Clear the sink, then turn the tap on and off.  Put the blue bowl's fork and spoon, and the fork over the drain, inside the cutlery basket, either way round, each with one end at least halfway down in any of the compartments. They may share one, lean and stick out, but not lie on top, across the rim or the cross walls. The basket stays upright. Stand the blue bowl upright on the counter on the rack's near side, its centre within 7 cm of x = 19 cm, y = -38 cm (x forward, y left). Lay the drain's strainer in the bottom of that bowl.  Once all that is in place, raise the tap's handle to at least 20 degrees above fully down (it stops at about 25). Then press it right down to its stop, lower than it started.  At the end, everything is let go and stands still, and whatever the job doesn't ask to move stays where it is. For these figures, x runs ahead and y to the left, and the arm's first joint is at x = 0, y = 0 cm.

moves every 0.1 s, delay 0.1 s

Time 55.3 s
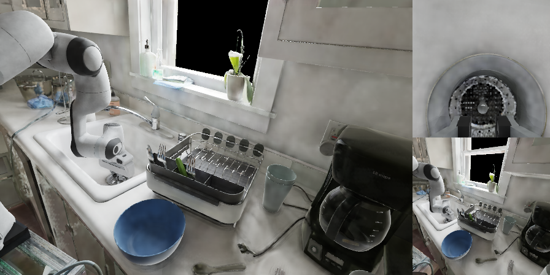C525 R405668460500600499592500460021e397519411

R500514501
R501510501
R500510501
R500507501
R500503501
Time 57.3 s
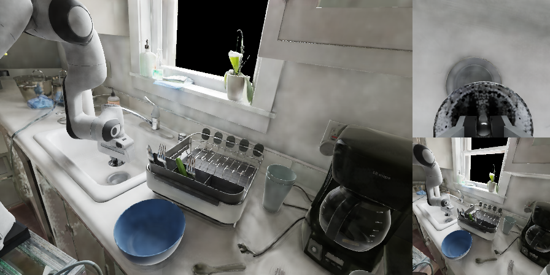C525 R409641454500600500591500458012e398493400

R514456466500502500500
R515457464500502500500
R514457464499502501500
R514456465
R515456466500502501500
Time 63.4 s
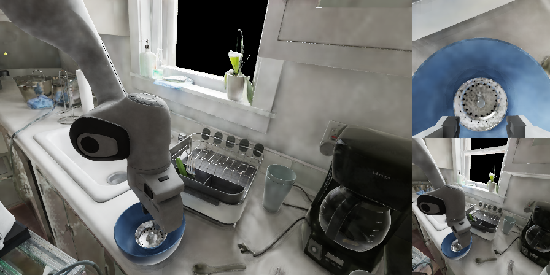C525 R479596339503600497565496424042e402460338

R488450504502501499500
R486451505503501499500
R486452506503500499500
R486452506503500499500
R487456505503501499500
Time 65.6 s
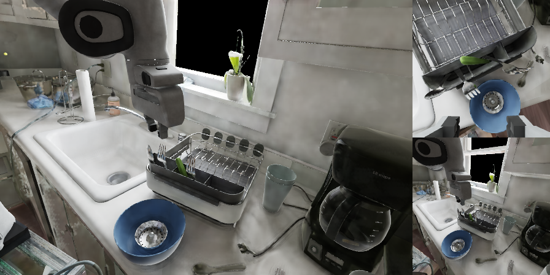C525 R479551362515599497560489421042e368455326

R516495566498502492500e528498520
R512496573498502491500e528499524
R505497581500501490500e526501527
R497499586502500490500e523502530
R489501590504500491500e521504532
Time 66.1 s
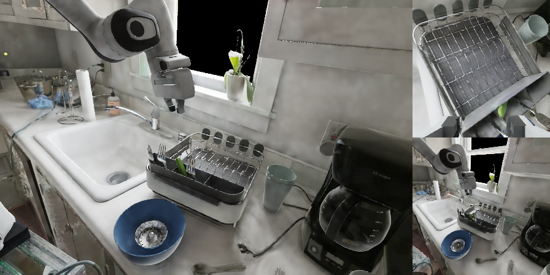C525 R483549400531595495556478420042e381455337

R482502592506500492500e518506534
R473504592507499493500e515507535
R464505589508499493500e511509535
R457506586509499494500e507510534
R451508581510498496500e502511535
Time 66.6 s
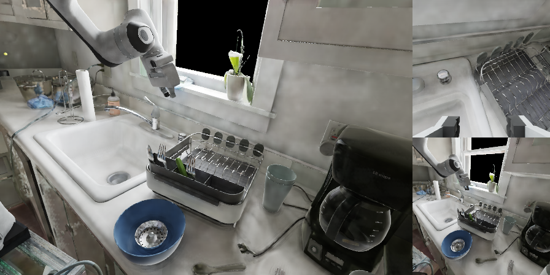C525 R469551448543590507554481418042e389458354

R448509573510497498500e500511533
R448509564509497498500e498511530
R448509557509498499500e497511527
R450509549508499500500e495511524
R456508539507498501500e495509520
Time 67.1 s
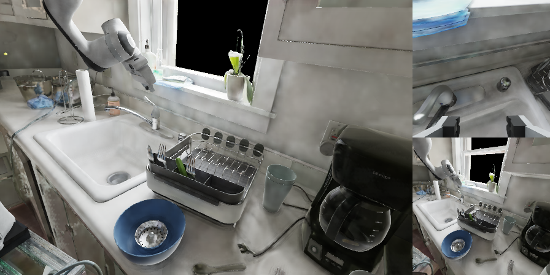C525 R440556483544586524558493419042e388463369

R465506529505498501500e496507515
R474504521504499501500e497505511
R486502512e498503507
R495500505e499501503
hold
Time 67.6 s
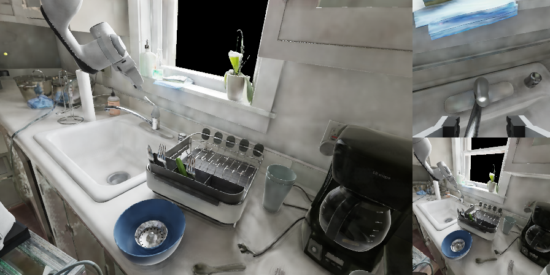C525 R426558495542585531560500420042e386467376

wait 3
R505509504500500500495
R510519507500500500495
R514527510
R514526510
R510518508
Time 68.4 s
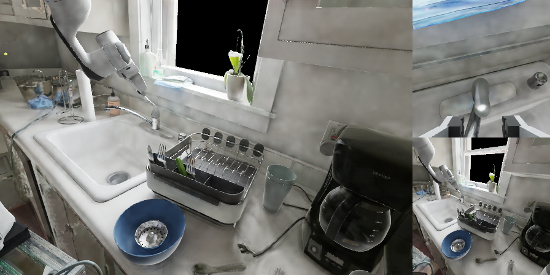C525 R430566497542585531560499420034e388470381

R507513507
R506510506
R506511505
R504507504
R501502502
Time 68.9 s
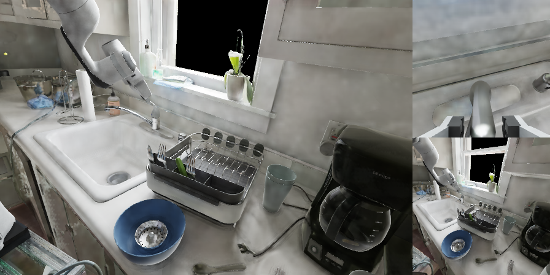C525 R433573500543585531560499420034e391474386

R500498501501500500495
R499499500501500500495
R499500499500500500495
R499500499500500500495
R500500499500500500495
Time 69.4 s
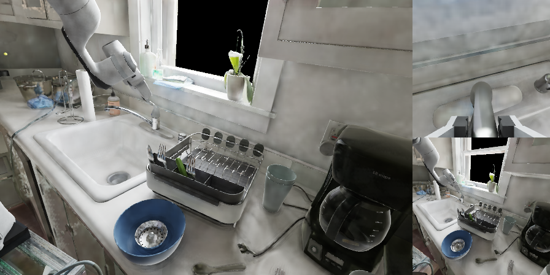C525 R433573501543585531560500420026e391475386

R500500500500500500495
R499500500500500500495
R499500500500500500495
R499500500500500500495
R504497503500500500509
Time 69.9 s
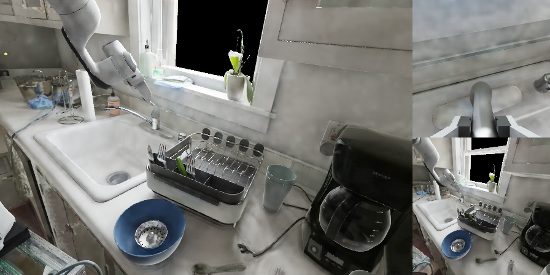C525 R433573500543585531559500420020e391475387

R509495507
R512494510
R511495509
R506498505
R505498504
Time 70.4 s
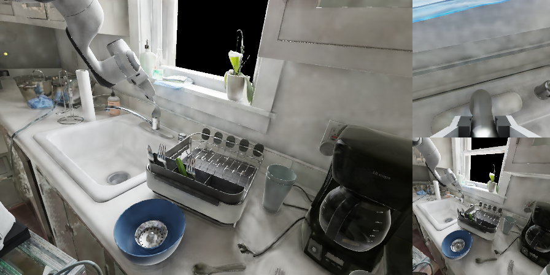C525 R437571503543585531559500420020e392476388

R505498505
R506498506
R506498506
R506498505
R506499505
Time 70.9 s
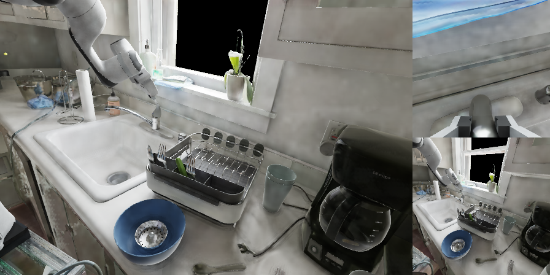C525 R440571505543585531559499420020e393478389

R504499504
R501499502
hold
hold
R492502495
R485504489
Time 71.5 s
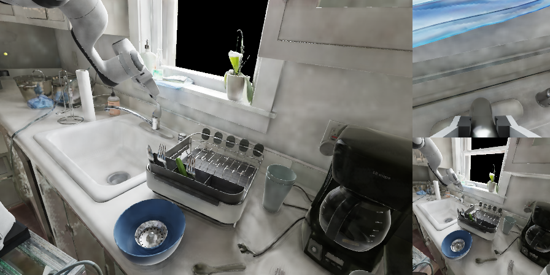C525 R441571506543585531559500419020e393478389

R480506485
R483507488
R489505492
R494503496
R494503496
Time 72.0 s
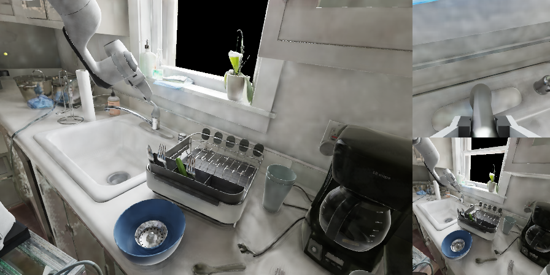C525 R434573501543585531559499419020e391475387

R494504496
R492505495
R494503496
R495503497
R495503497
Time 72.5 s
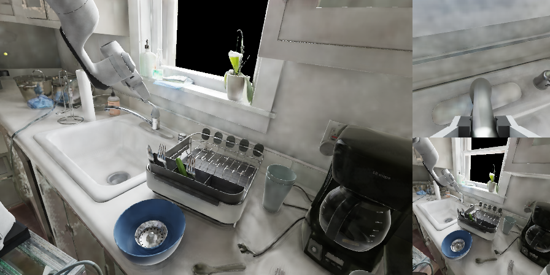C525 R432574499543585531559499419020e390474386

R494504496
R496502497
R497502498
R497502498
R497502498
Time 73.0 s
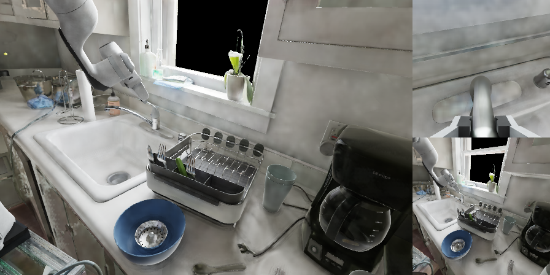C525 R431575499543585531559499419020e390474386

R497502498
R497502498
R497502498
R497501498
R498501498
R498501498
R497501498
R497501498
R498501498
R498501498
R497501498
R497501498500499501521
R498501498500499501521
R500500499500500500514
R503499501
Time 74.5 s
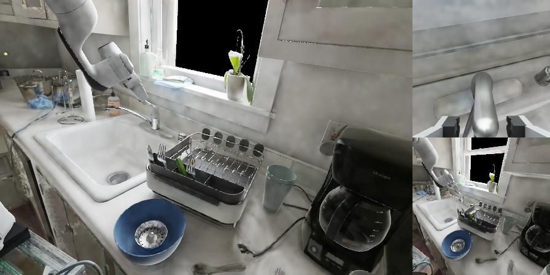C525 R430576498542585532560500420042e389474386

R501499501
hold
R499491499
R497482496
R491470491
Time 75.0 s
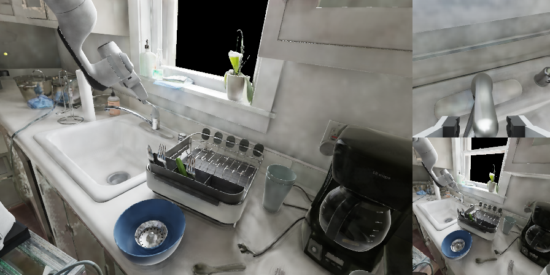C525 R429574498543585532560500420042e389473384

R487466488
R488467489
R490471491
R494480494
R496486495
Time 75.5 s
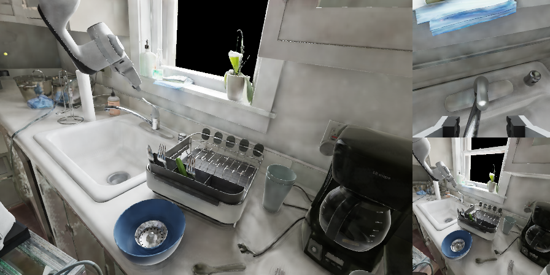C525 R423558494543585532560500420042e385465375

R499494498
R500497499
hold
hold
hold
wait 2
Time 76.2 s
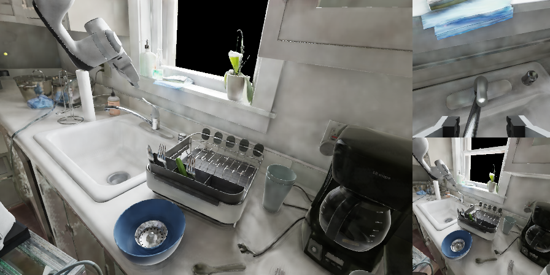C525 R423555493543585531560500420042e384464372

hold
hold
hold
hold
hold
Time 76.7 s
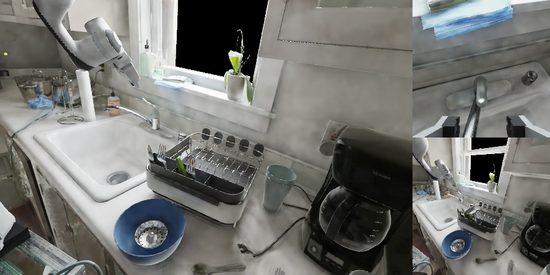C525 R423555493543585531560500420042e384464372

hold
hold
hold
hold
hold
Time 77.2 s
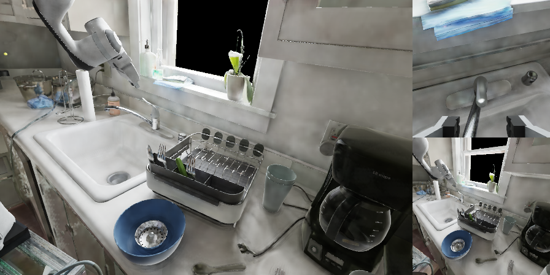C525 R423555493543585531560500420042e384464372

done
